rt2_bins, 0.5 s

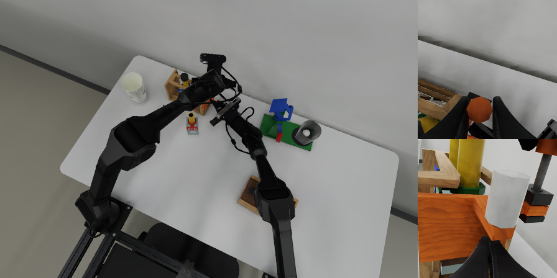R 528 154 64, 41 91 -9, 90 -39 17, 0. L 554 161 155, 56 18 -81, 31 -95 0, 17. Camera 109 -19 869, 31 14 -94, 42 -91 0

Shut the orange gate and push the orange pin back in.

0 128 128 128 128 128 128 255 128 128 117 128 128 128 255
